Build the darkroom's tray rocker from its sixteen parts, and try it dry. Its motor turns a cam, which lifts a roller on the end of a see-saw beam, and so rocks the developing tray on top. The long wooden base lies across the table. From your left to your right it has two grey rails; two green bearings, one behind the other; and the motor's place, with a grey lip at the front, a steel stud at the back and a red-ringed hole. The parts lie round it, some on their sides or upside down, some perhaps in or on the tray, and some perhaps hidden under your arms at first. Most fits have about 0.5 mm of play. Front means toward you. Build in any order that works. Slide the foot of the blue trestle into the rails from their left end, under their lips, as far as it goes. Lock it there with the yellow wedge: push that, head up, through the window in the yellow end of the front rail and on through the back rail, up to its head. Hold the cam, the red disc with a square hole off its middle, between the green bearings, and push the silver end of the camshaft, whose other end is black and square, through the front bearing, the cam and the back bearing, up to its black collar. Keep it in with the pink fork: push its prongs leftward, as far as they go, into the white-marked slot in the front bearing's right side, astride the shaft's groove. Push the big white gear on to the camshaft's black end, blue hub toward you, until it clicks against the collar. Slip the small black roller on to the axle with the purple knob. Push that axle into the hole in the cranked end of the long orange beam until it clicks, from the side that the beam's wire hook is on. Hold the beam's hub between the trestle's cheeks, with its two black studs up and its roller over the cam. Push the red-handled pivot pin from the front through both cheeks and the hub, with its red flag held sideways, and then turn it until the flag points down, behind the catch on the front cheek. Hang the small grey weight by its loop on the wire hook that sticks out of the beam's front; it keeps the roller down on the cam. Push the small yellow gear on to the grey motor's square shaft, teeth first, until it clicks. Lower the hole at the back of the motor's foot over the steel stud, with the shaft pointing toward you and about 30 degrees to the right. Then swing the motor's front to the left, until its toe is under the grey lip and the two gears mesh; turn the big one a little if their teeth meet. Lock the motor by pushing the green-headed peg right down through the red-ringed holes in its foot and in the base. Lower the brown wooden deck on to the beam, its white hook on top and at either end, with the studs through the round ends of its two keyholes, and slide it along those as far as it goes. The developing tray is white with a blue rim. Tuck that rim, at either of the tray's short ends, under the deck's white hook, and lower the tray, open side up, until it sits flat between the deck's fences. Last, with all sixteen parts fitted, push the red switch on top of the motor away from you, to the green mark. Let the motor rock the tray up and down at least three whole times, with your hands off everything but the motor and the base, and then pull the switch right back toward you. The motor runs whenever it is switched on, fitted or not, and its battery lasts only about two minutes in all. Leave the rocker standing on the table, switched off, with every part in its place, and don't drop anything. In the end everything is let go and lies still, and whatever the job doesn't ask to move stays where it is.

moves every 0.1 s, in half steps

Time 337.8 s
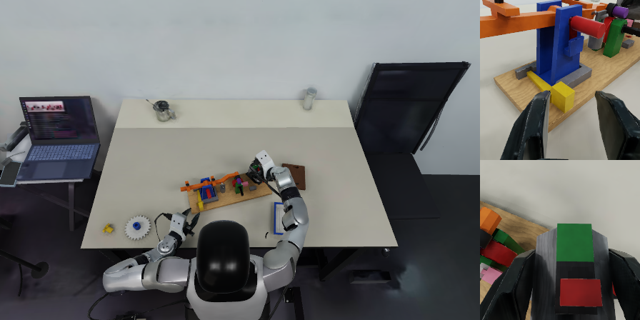C556 R519744407451566557576502565052e548707337 L463748362547518587588500453033e417715294

R494488504
R497494503
R500498500
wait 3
R501500503
R501502503
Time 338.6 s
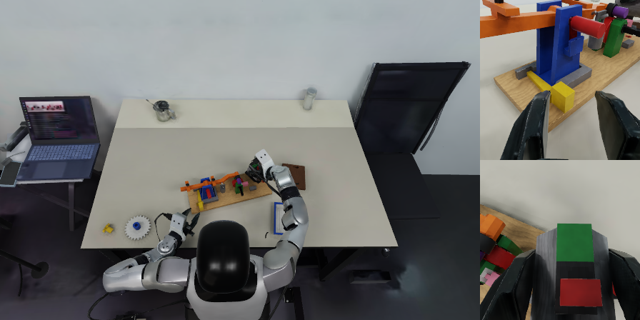C556 R519743408450565557576502565052e548707337 L463748362547518587588500453033e417715294

R500504504
R499506502
R497506501
R499506502
R498508499
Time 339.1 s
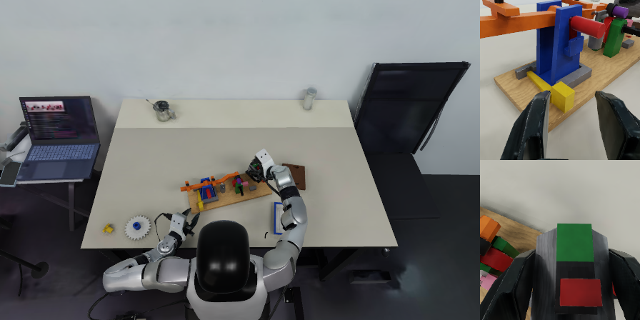C556 R519743408450565558576501565052e547707337 L463748362547518587588500453033e417715294

R498510499
R498508499
R499508497
R499508497
R499506497
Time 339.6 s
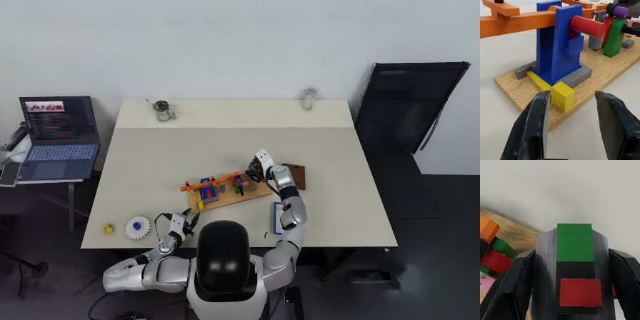C556 R519744408450564558576501565052e547707337 L463748362547518587588500453033e417715294

R499508497
R499506497
R501504498
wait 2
R501504498
R501504498
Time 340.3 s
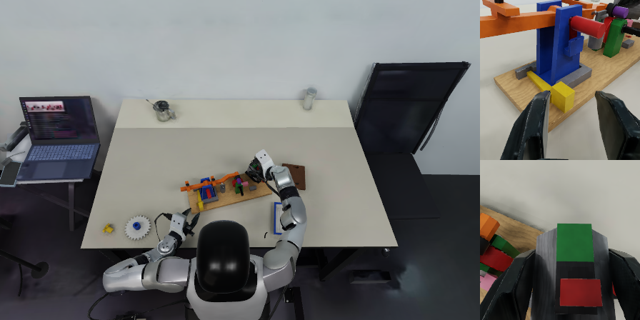C556 R519745408450565557576501565052e546707337 L463748362547518587588500453033e417715294

R499504497
R498502499
R498502499
R500504500
R500506500
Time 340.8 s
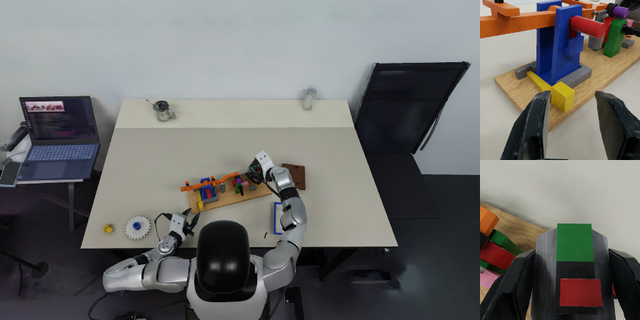C556 R519746407450565557576502565052e547708337 L463748362547518587588500453033e417715294

R499506502
R499506502
R499508502
R502508501
R500508500
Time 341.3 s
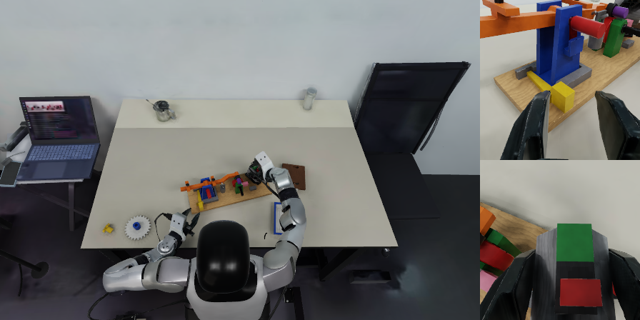C556 R519747408450565557576502565052e546708337 L463748362547518587588500453033e417715294

R500508500
R500508500
R500506500
hold
hold
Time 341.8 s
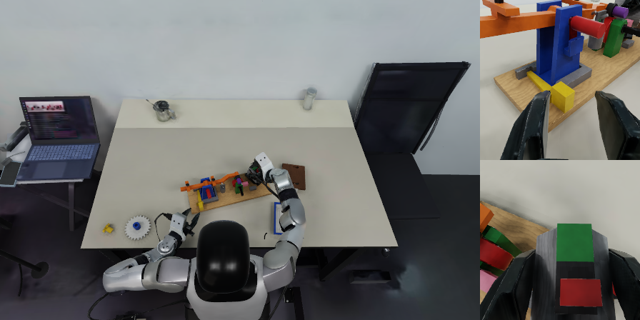C556 R519748408450565557576502565052e546709337 L463748362547518587588500453033e417716295

hold
R499504502 L518508513498498514467
R499506502 L537518525493496530466
R502508501 L553526533490496542480
R499506502 L553534528487496544500
